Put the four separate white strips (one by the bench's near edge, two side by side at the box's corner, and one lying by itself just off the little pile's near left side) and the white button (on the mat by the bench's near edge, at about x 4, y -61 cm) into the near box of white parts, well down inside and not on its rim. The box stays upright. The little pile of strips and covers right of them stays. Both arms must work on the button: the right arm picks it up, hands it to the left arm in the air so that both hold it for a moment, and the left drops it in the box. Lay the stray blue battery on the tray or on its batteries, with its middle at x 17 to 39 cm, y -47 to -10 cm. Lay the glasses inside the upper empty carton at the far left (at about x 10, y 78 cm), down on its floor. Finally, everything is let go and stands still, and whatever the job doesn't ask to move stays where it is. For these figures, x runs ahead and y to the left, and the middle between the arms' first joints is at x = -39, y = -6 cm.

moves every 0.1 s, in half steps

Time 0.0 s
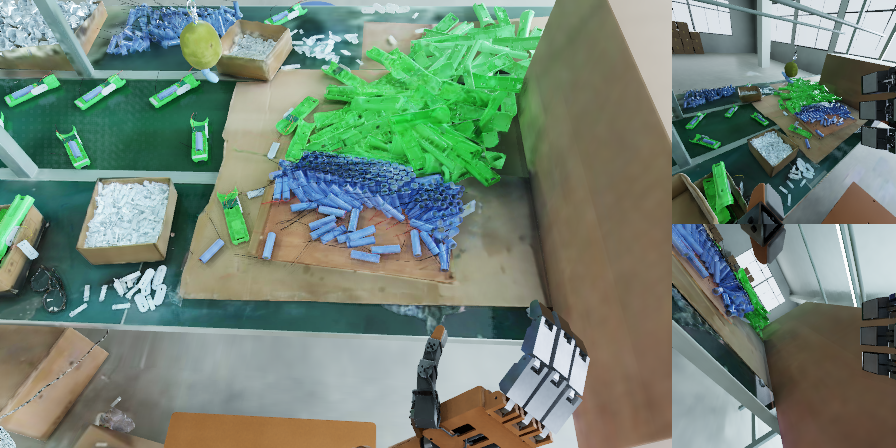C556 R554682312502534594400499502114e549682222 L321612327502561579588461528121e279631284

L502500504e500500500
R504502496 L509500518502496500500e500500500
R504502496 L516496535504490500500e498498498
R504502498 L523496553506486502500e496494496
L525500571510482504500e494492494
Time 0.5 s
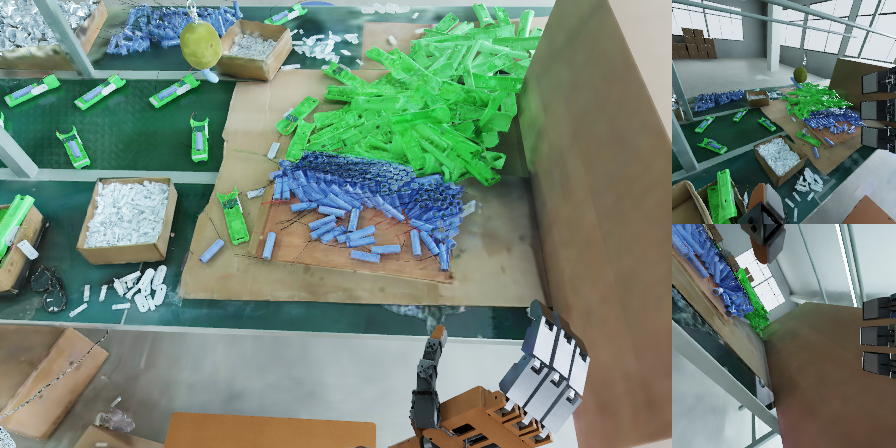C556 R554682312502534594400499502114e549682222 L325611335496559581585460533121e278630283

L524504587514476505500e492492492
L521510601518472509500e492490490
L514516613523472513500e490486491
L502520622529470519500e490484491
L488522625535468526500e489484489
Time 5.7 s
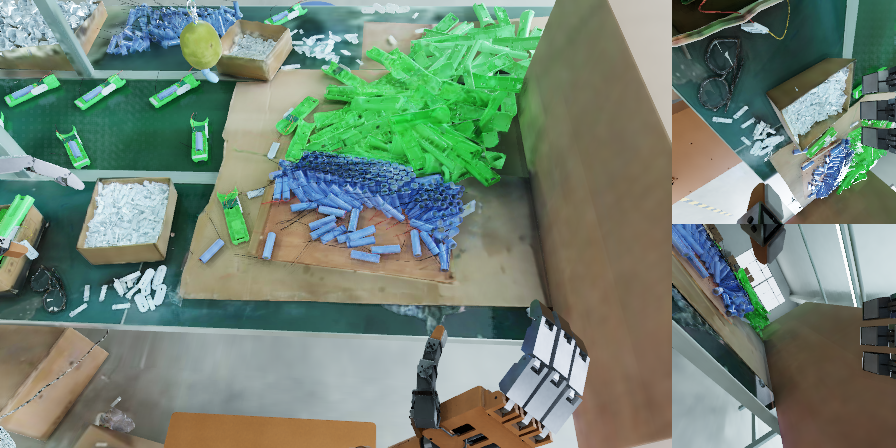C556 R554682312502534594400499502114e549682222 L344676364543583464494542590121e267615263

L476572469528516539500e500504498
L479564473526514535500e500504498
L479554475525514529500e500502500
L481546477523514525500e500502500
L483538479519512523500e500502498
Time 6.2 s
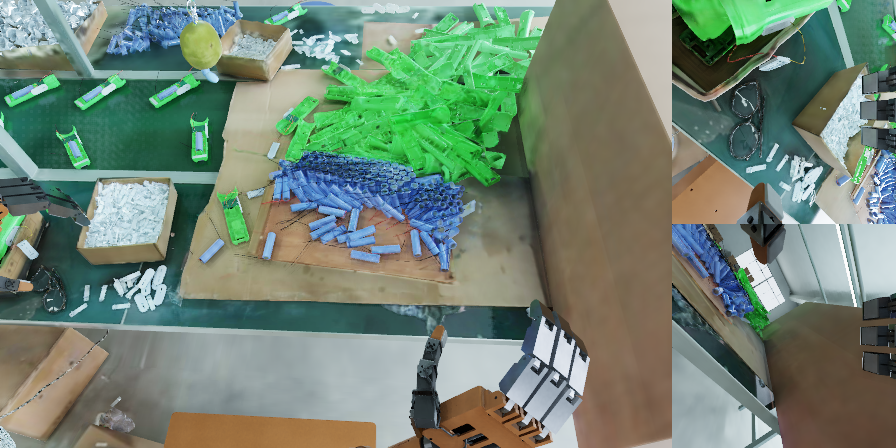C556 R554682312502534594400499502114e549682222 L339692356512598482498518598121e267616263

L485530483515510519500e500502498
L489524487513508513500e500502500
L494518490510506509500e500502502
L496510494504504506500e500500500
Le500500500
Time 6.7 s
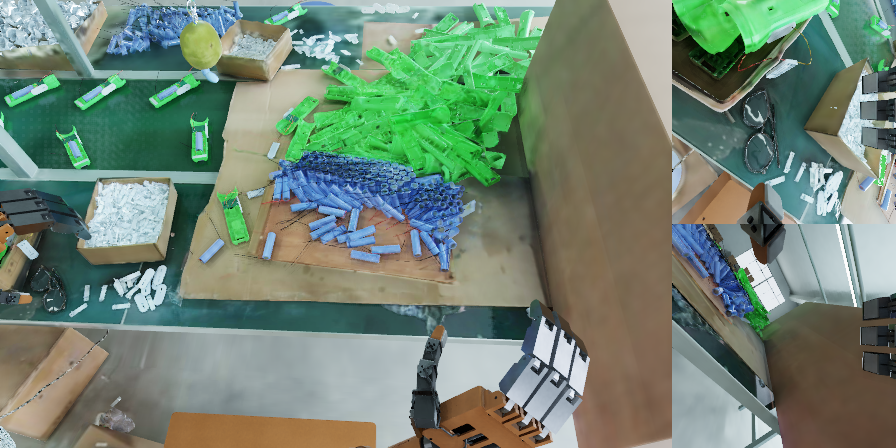C556 R554682312502534594400499502114e549682222 L336697353501600491502509600121e267616263

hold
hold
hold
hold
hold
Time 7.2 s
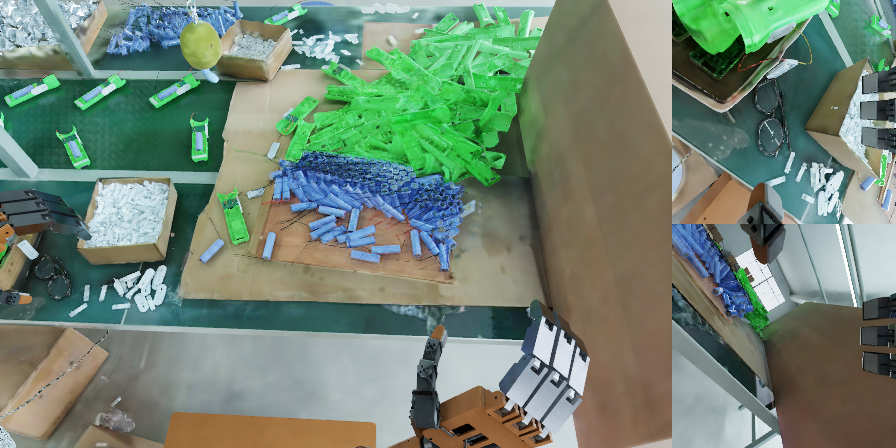C556 R554682312502534594400499502114e549682222 L336697353501600491502509600121e267616263

hold
L498488500500500500469
L496478502502500502469
L490480502502500508493
L488482503502502510488
L468490508505502522493
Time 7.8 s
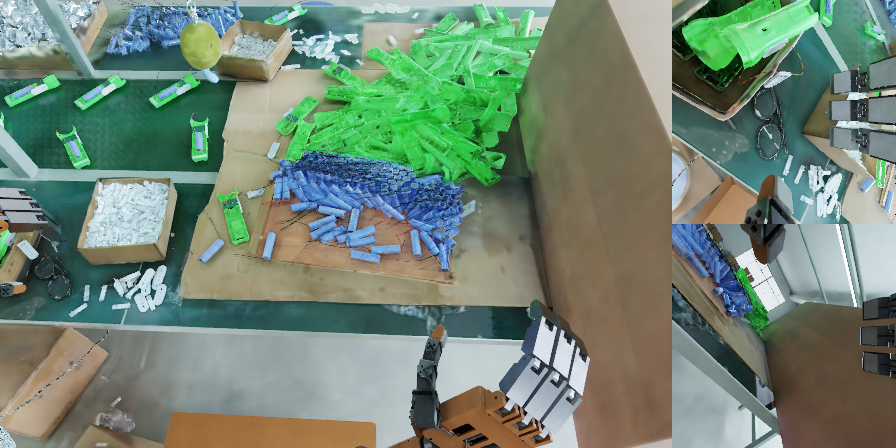C556 R554682312502534594400499502114e549682222 L334692354494600493503507600075e266612261

L454498510507502530491
L468524508505502518500
L490550502502502506500
L500556498
L502552498
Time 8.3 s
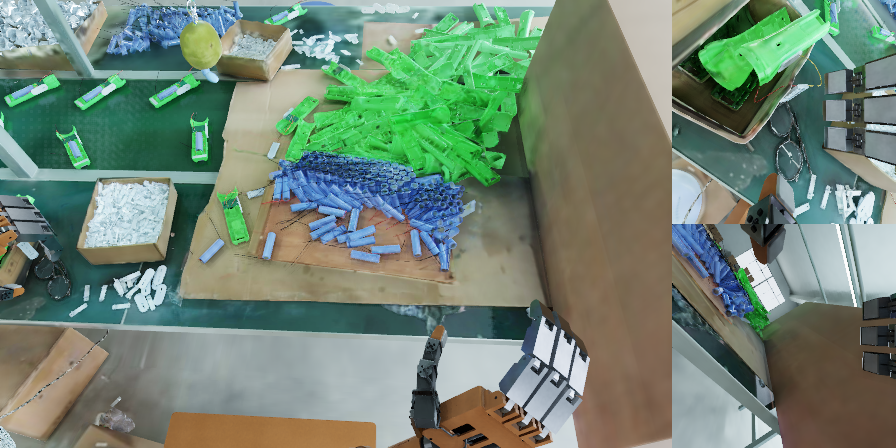C556 R554682312502534594400499502114e549682222 L328701356483598496503504600071e267614262

L502544498
L502538498
L502520500
L502504500
hold
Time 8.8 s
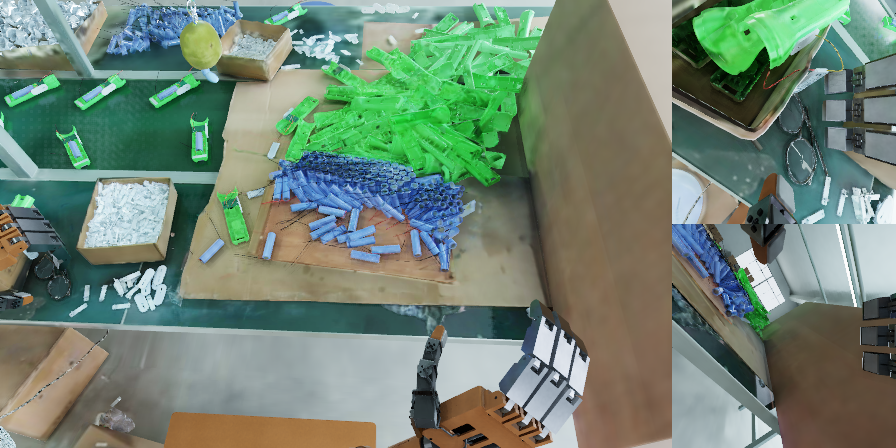C556 R554682312502534594400499502114e549682222 L328708355483598496503505600071e268619264

hold
L500502500
L500504500
L502504500
L502504502
L502506502
L502506500
hold
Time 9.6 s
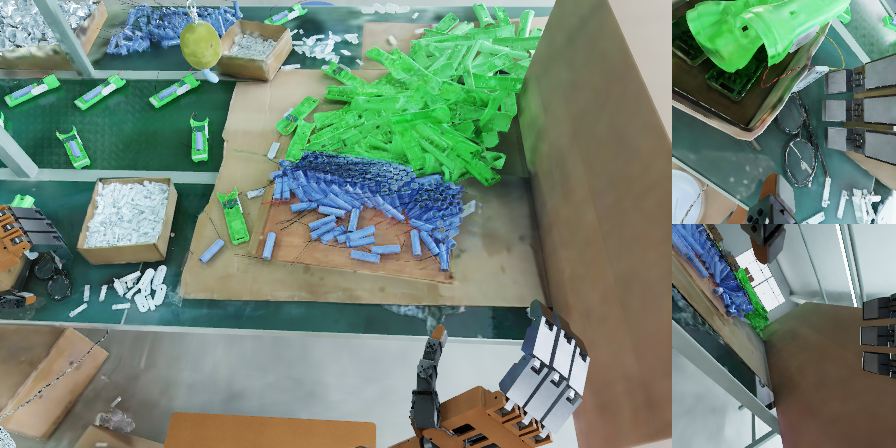C556 R554682312502534594400499502114e549682222 L329709355483598496503505600071e269620265

L500504500
L500504500
L500504500
L500504500
L502506500
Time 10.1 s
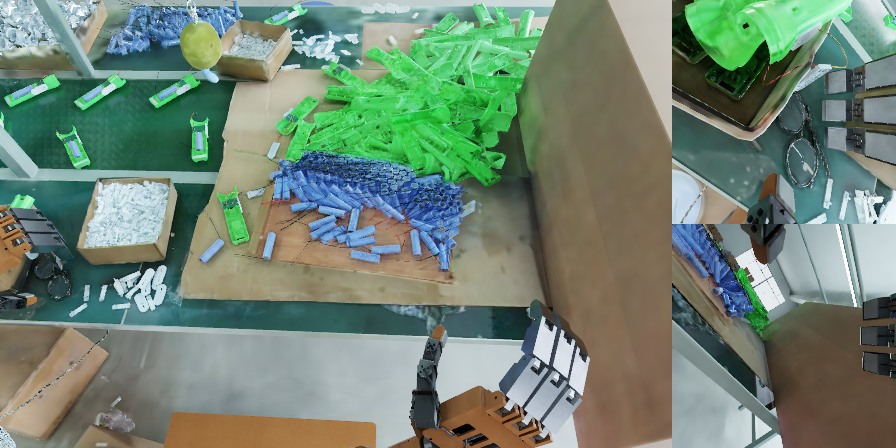C556 R554682312502534594400499502114e549682222 L329710355483598496503505600071e269620265

L502504500
L500504500
L500504500
L500504500
L500504500
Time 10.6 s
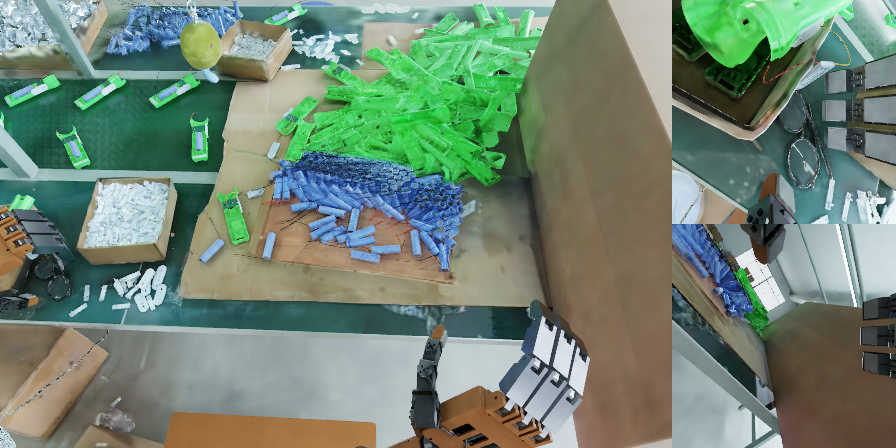C556 R554682312502534594400499502114e549682222 L329711356483598496503505600071e269621265

L500506500e500512492
L500504500e500512492
L500506496
L500506498
L500506500
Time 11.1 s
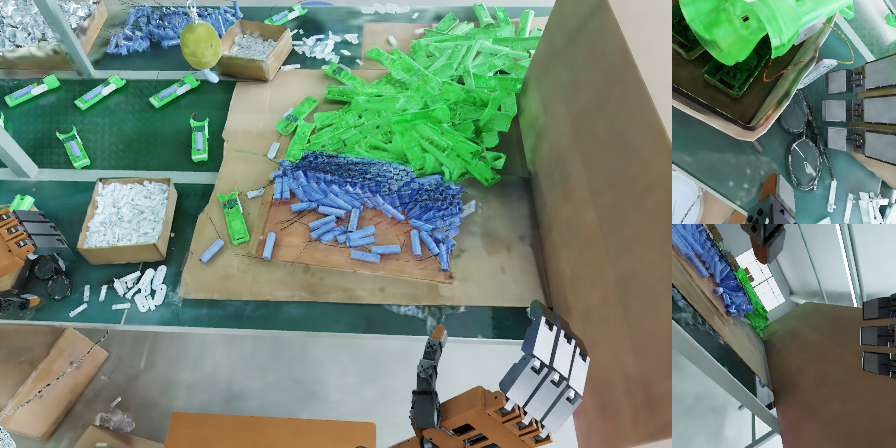C556 R554682312502534594400499502114e549682222 L329712356483598496503505600071e270623264

L498504500
L500504500
L500504500
L502504500
L502504500
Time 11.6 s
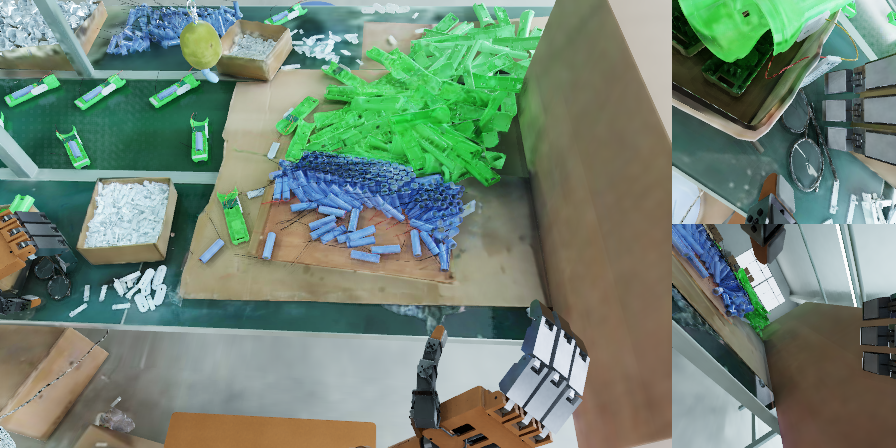C556 R554682312502534594400499502114e549682222 L329714356483598496503505600071e270624265

L500504500
L500506500
L500506500
hold
L500502500
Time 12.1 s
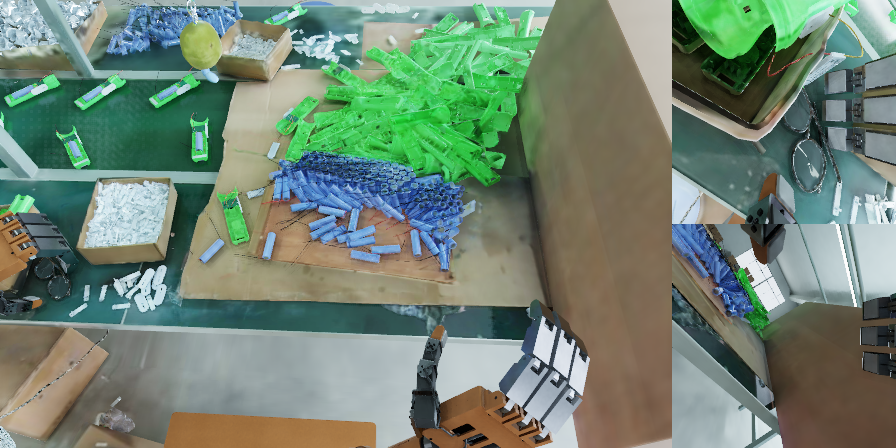C556 R554682312502534594400499502114e549682222 L329715356483598496503505600071e270625265

L500504500
L500506498
L500500500
L500500500
hold
hold
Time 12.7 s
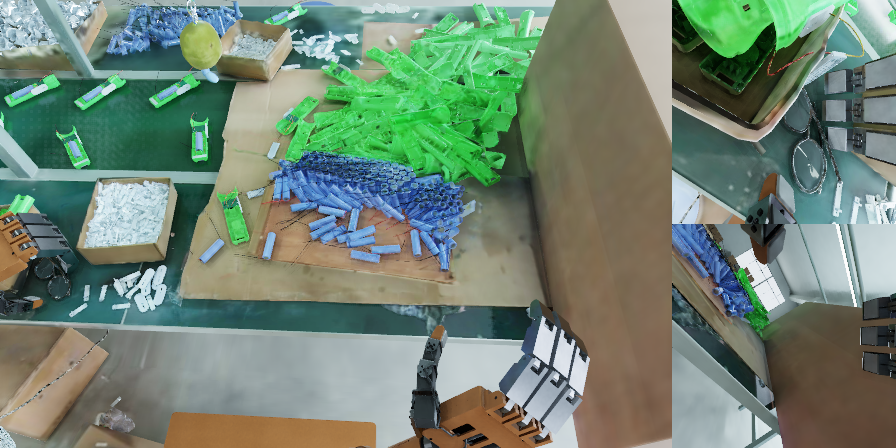C556 R554682312502534594400499502114e549682222 L329715356483599496503505600071e271625265

L500498498500500500495
L500498498500502500495
L508498494500502500496
L511500489500502500495
L512502491500502500496
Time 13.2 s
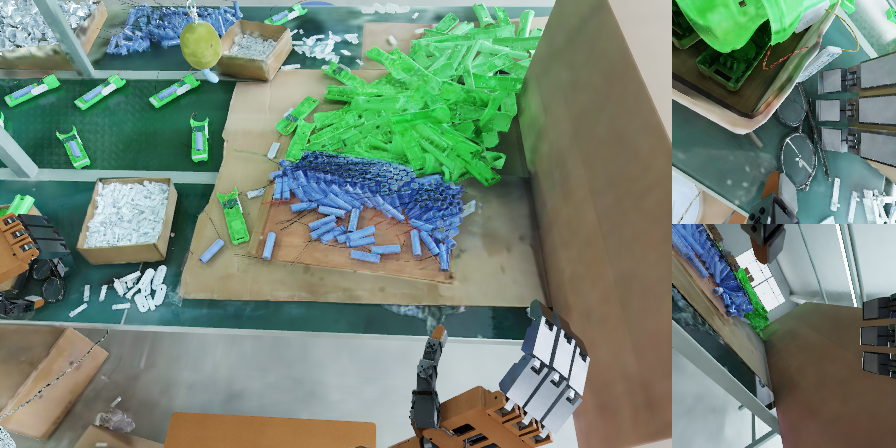C556 R554682312502534594400499502114e549682222 L331715355483599497505504600057e270625265

L512502491500504500495
L512502491500504500496
L512502493500502500494
L512504491500502500496
L510504492500502500495
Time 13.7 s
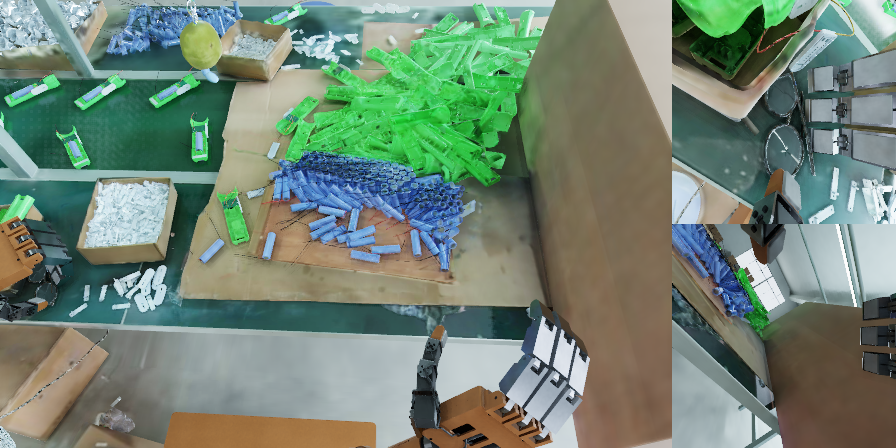C556 R554682312502534594400499502114e549682222 L333715353483598497507504600044e270625265

L508504492500502500496
L508502492500504500494
L508504490500504500496
L506504490500502500495
L502502496
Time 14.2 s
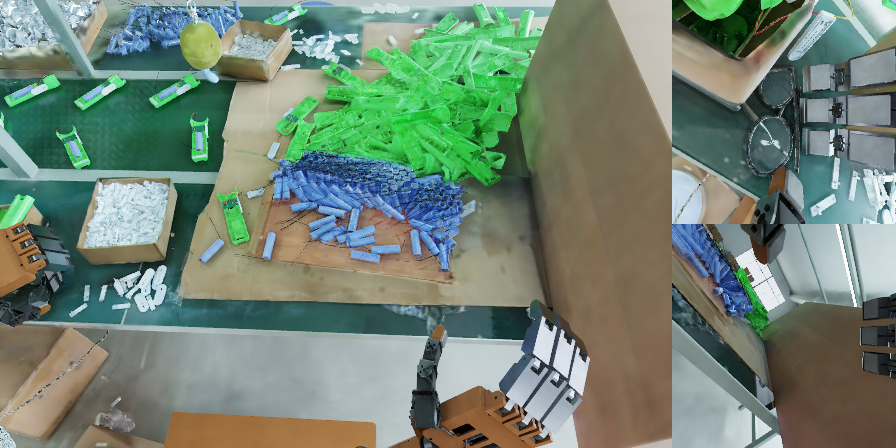C556 R554682312502534594400499502114e549682222 L335716350483598497509504599033e270625264

Le500508492
Le500508492
hold
hold
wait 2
L498494498502504502511
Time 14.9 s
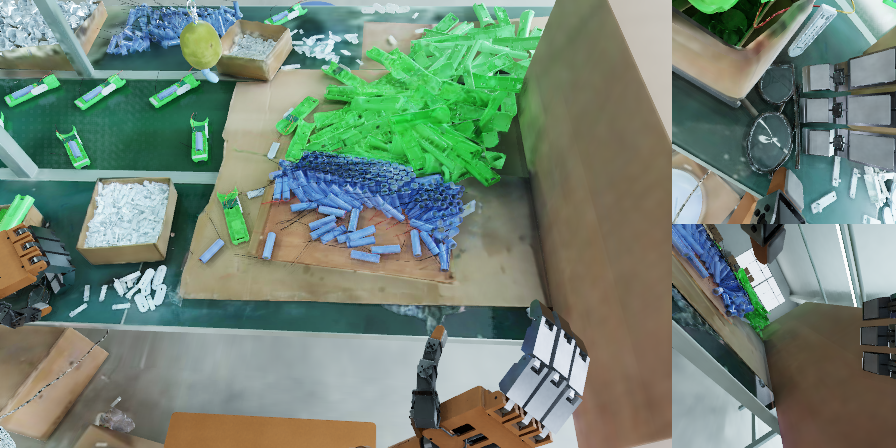C556 R554682312502534594400499502114e549682222 L335717350482598497510504599037e270626264

L494490494502508504511
L484488497502510506506
L478488503504510508505
L479492517506512508500
L477496529504512506500
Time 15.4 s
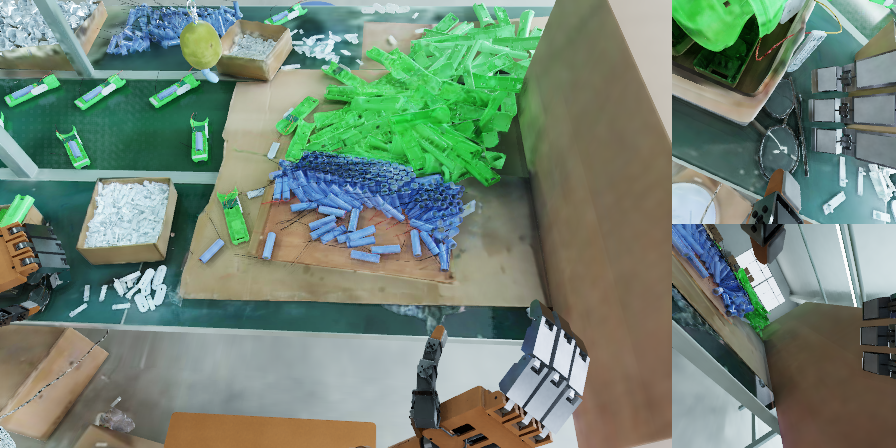C556 R554682312502534594400499502114e549682222 L331714350477597502518502598047e270624265

L485502529504510506500
L493506522504510506500
L499506512502506502500
L500506504
L500504500
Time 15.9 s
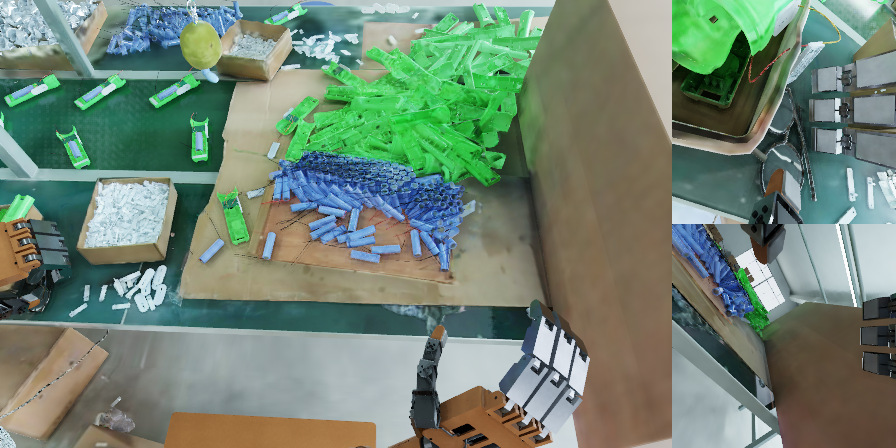C556 R554682312502534594400499502114e549682222 L329716355475597505525501597048e273627269

hold
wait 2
L504500502500502500495
L508500502500506500495
L512500501500508500492
L514502499500508500492
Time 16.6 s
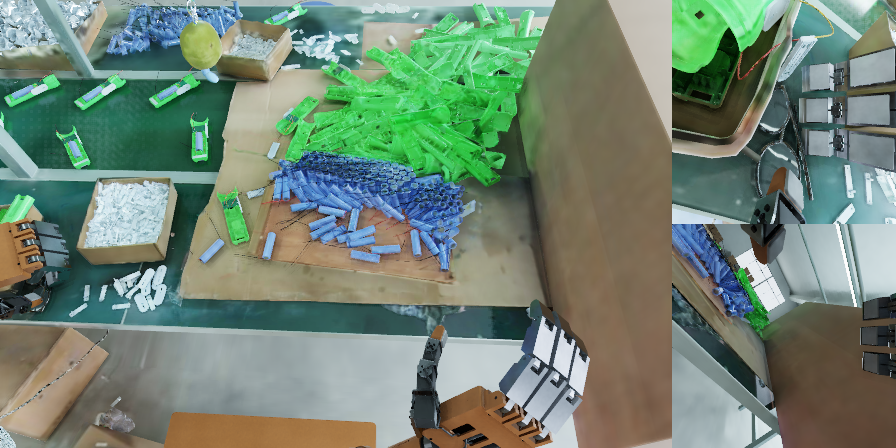C556 R554682312502534594400499502114e549682222 L330716355475597506528501596032e274628271

L514504495500508500492
L516504493500510500492
L512504493500508500492
L512504493500504500492
L506506496500502500496
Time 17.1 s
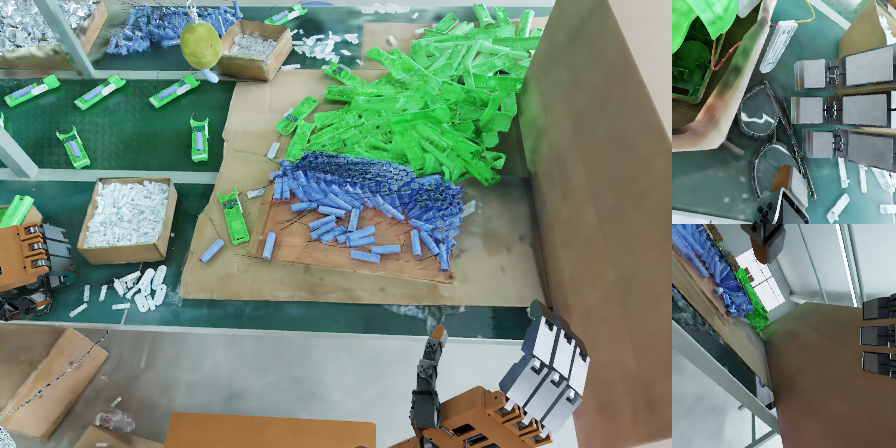C556 R554682312502534594400499502114e549682222 L334717354476597508534501594019e276630273

L502506498500500500492
L500504500500500502506
hold
L502494494500500500505
L503490488
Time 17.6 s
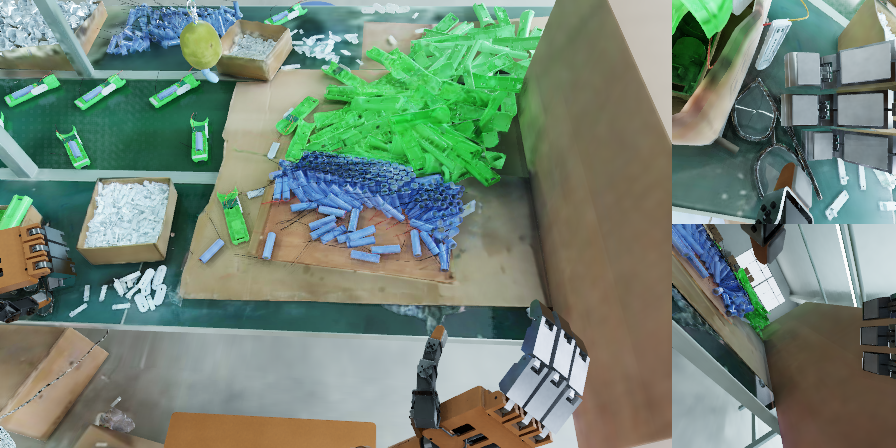C556 R554682312502534594400499502114e549682222 L335716353475597508535501594005e275629272

L502480490
L502472492
L500458496
L500446500
L498444502
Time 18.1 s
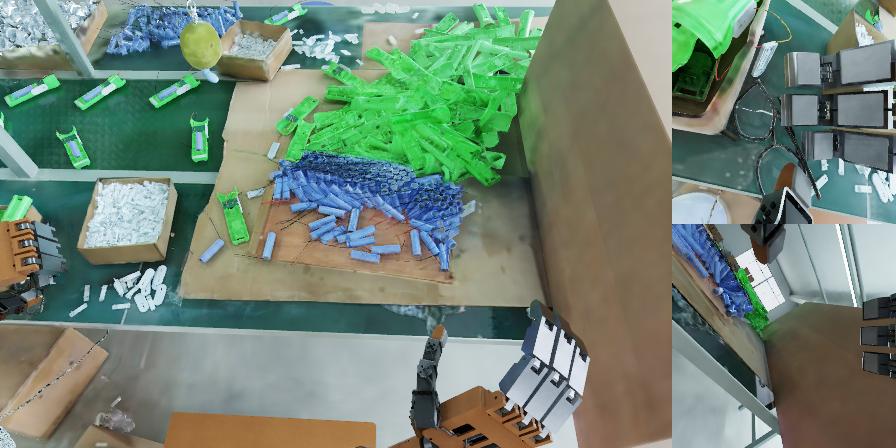C556 R554682312502534594400499502114e549682222 L336707350475597507535502594005e271622269

L498444502
L498468502
L498492502
hold
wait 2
L506466500500498500500
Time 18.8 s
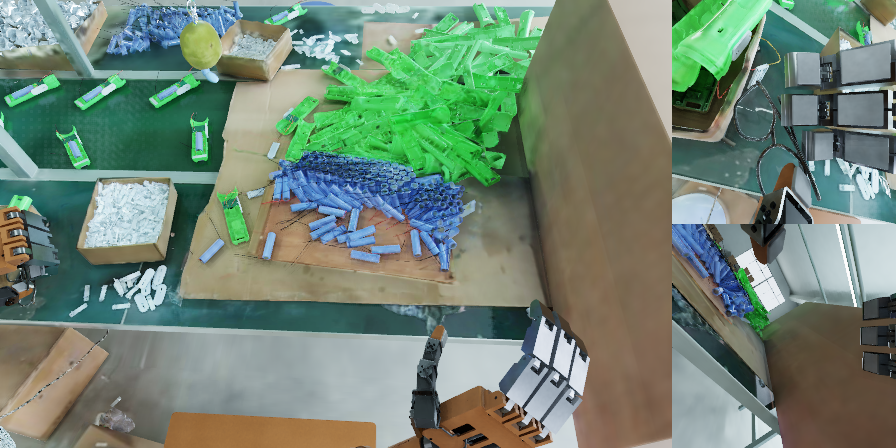C556 R554682312502534594400499502114e549682222 L336700351475597508535501594005e269617267

L512430501498496500500
L502410506496490500500
L494402508494484498500
L477402513488472499500
L461404520482464499500
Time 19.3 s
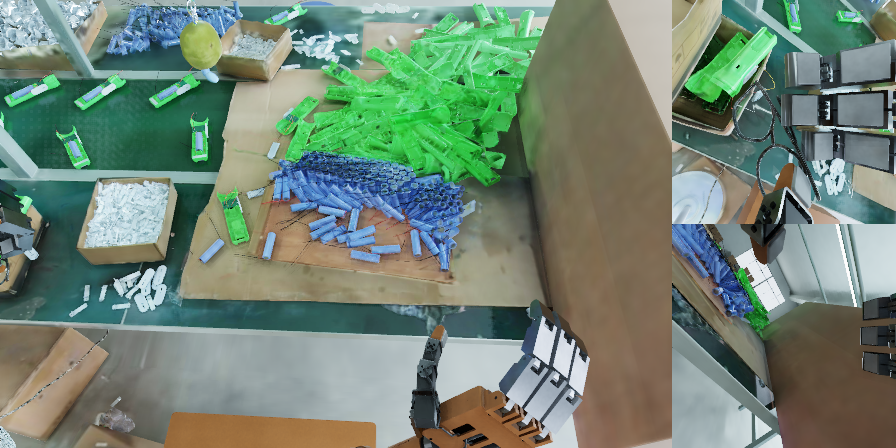C556 R554682312502534594400499502114e549682222 L335678352476597497522508597005e264604259

L451430530486458497500
L450454539492456496500
L446462549492450496500
L441466557494444498500
L433470567494440498500
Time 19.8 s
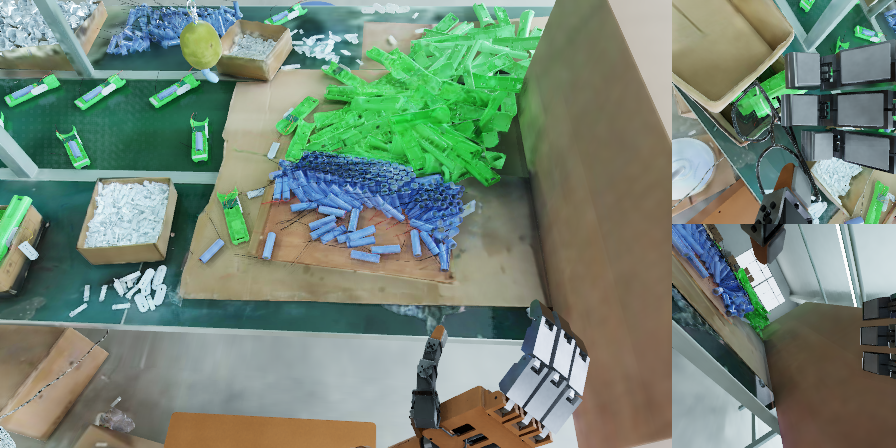C556 R554682312502534594400499502114e549682222 L322665363486596477478519596005e263595251

L430472574494436498500
L420478574498436504500
L417492564488432501500
L418502552484430495500e511456564
L418508540486434495500e511482560
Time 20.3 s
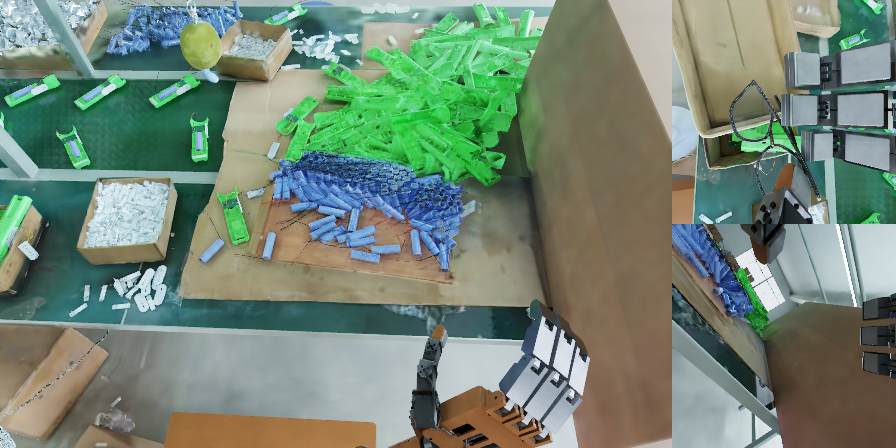C556 R554682312502534594400499502114e549682222 L298656384506595470425524561005e264586260

L409510520488438497500
L406508503490440492500
L389508483494438492500
L376508468498432492500
L374510460502432494500e496530500
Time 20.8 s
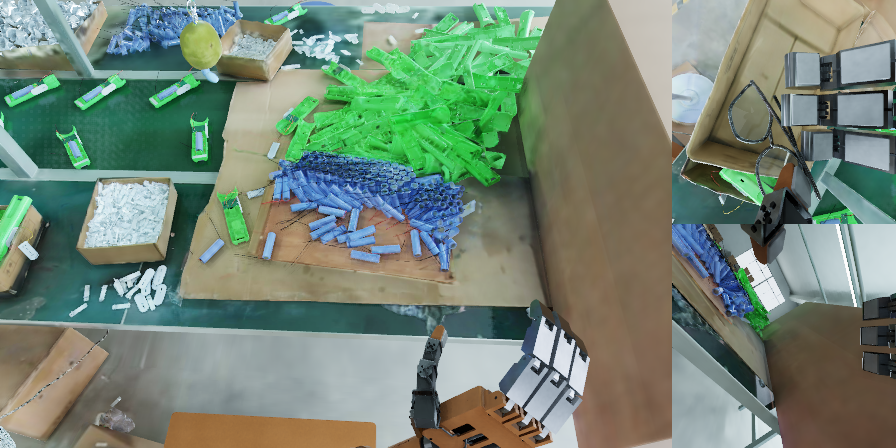C556 R554682312502534594400499502114e549682222 L269658381530592476405532506005e265587266

L378514458504434494500e496532504
L396516463504440494500
L410518466502448496500
L439536479500458500500
L463550488500466502500
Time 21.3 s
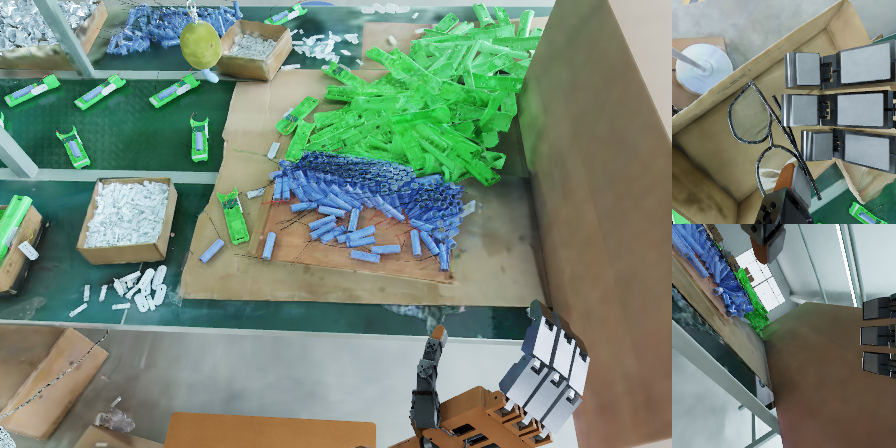C556 R554682312502534594400499502114e549682222 L245663374540592496414536463005e266591272

L482584493498476500500
L484608495496480500500
L494598494496490500500
L500578494
L500560496
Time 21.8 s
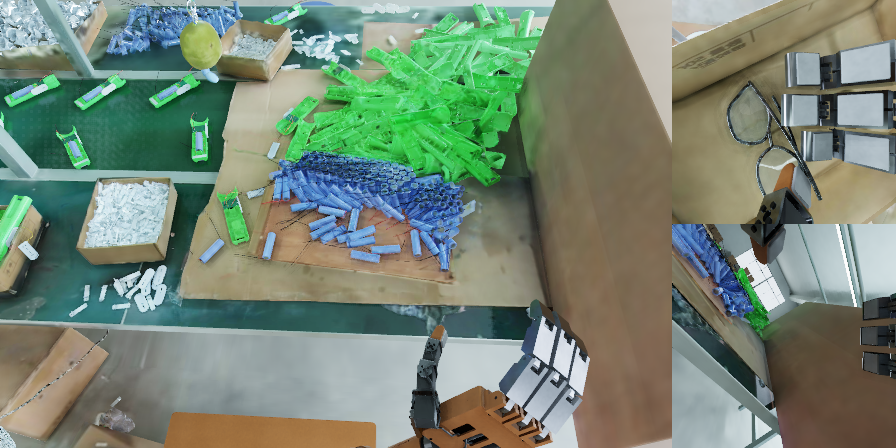C556 R554682312502534594400499502114e549682222 L242687373541591501421536451005e272596285

L500550498
L500536500
L502526500
L500520500
L500518500
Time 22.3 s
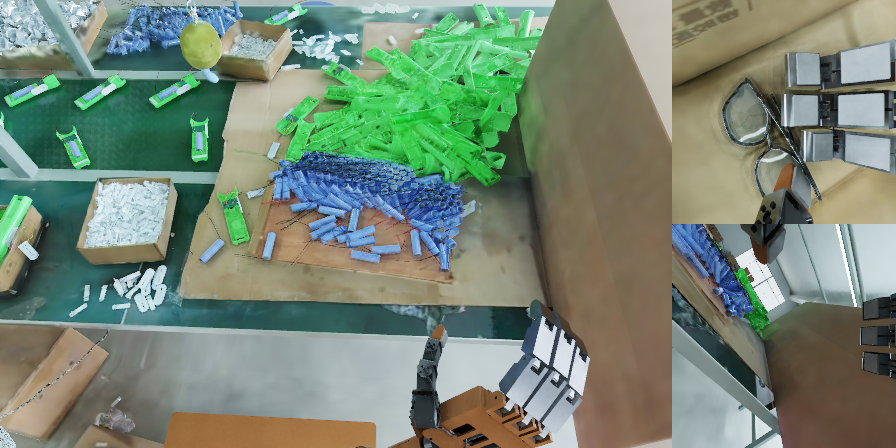C556 R554682312502534594400499502114e549682222 L242695373540592501420536451005e273600288

L502512500
L502506500
hold
hold
hold
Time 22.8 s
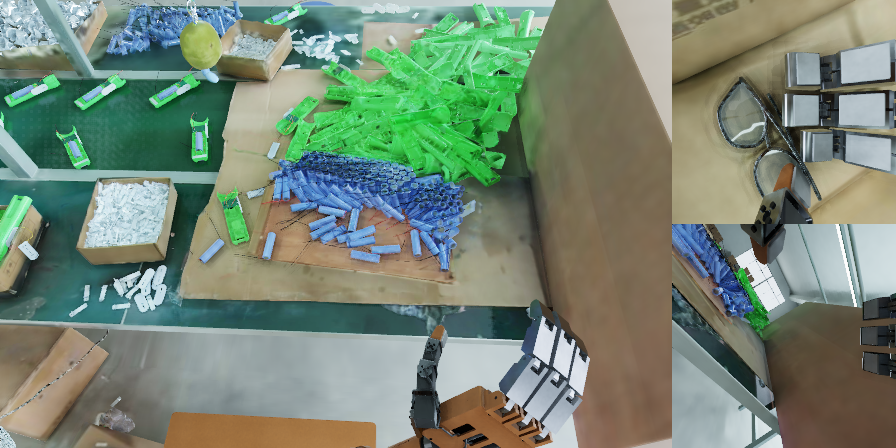C556 R554682312502534594400499502114e549682222 L242696372540592501420535451005e274601288

hold
L500500500500500500517
L500498500500500500517
L500496500500500500515
L500494500500500500511
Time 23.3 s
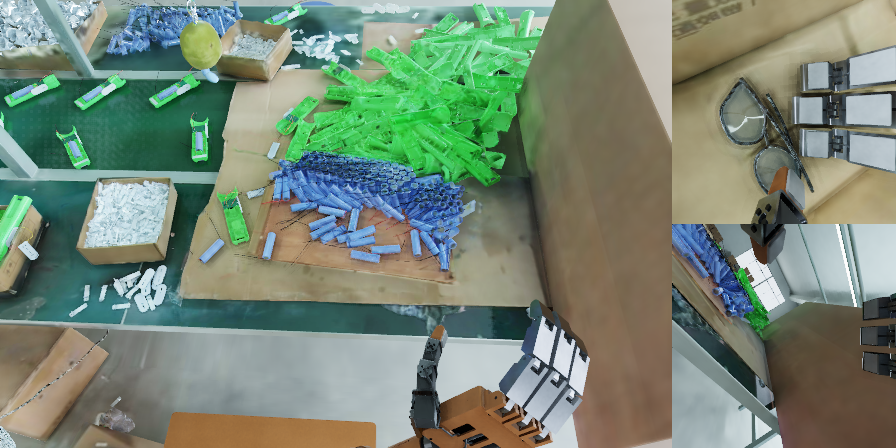C556 R554682312502534594400499502114e549682222 L243695373540592500420535451026e274600288

L500490502502500500505
L500488502
L500474500
L500462500
L500440502
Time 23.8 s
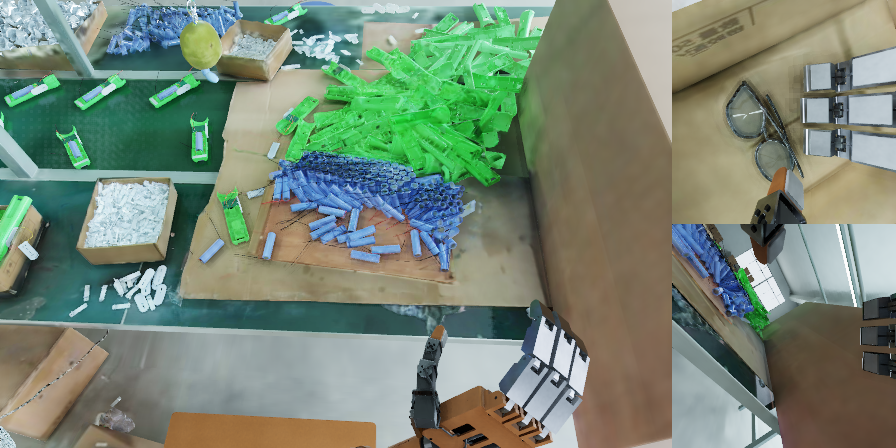C556 R554682312502534594400499502114e549682222 L243688373540592501420536452033e272597286

L500424502
L502410504502500500518
L506402504502500500518
L510400506502500498528
L514404505502500498525e501450488
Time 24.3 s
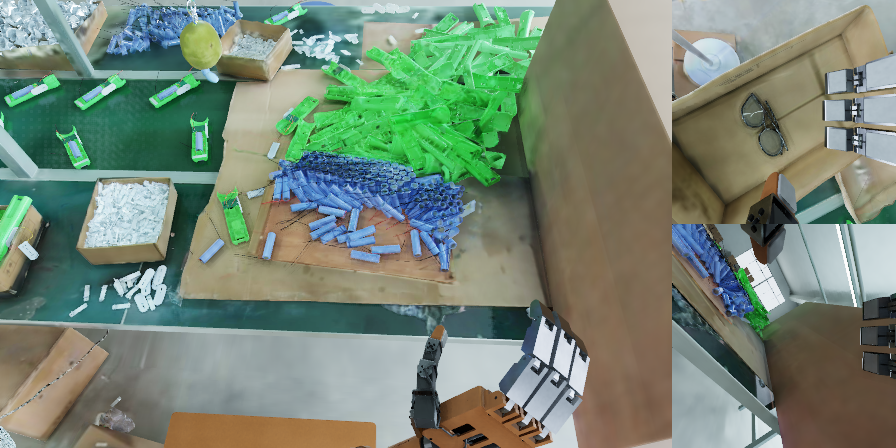C556 R554682312502534594400499502114e549682222 L244664373541591501420536452074e269588280

L520420507502500500531e508452498
L524434505500500500523
L518454503500500500519
L514470503500500500513
L506486502
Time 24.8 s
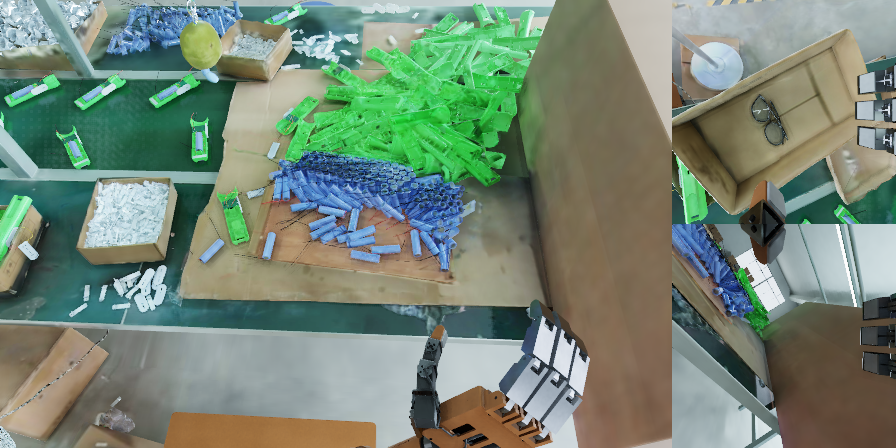C556 R554682312502534594400499502114e549682222 L248652374540591501420536452116e271581279

hold
hold
hold
L512496509504500498500e504494504
L550486530509504488500e511478511
L595472553515510477500e521458517
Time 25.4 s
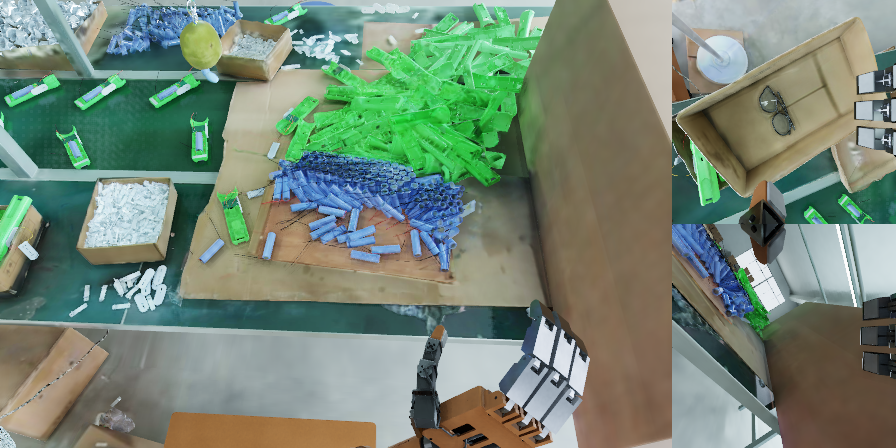C556 R554682312502534594400499502114e549682222 L256649378546588504422543455115e273577281

L633460568521514469500e531444523
L660450568524514463500e539434522
L671446560522512459500e545430522
L668446546518510461500e547434520
L650450531516506465500e545442514
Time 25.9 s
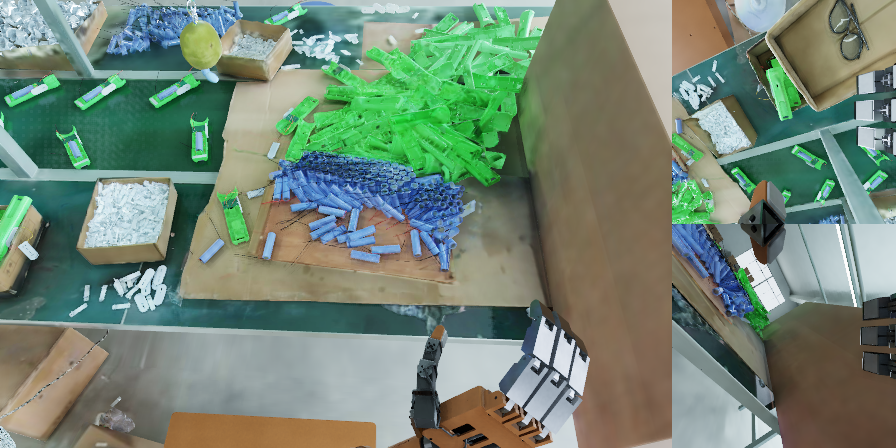C556 R554682312502534594400499502114e549682222 L295637393573567514437573473115e283562286

L617462518511504471500e536454508
L571476509505504484500e522474505
L524490503502502494500e508490502
L504498500
hold
